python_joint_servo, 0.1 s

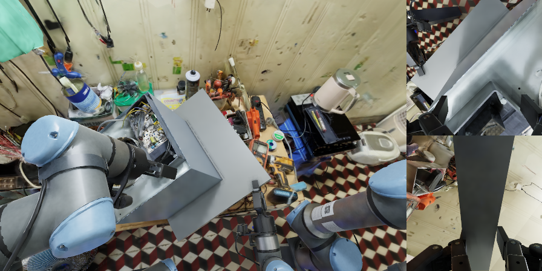R joints 26 -88 -139 -147 30 72, 284 -135 240, 99 -6 12, -8 50 86, 38. L joints -76 -62 -100 -112 62 -140, 316 196 423, 7 -46 -88, 44 81 -39, 87. Camera 122 165 979, 46 -16 -87, -17 -98 9
right.servo_j([0.446, -1.533, -2.427, -2.570, 0.524, 1.255])
right.gripper.move(0.038)
left.servo_j([-1.322, -1.081, -1.739, -1.952, 1.088, -2.450])
left.gripper.move(0.087)

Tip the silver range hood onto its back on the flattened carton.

right.servo_j([0.441, -1.525, -2.438, -2.590, 0.510, 1.263])
right.gripper.move(0.000)
left.servo_j([-1.328, -1.082, -1.741, -1.945, 1.082, -2.471])
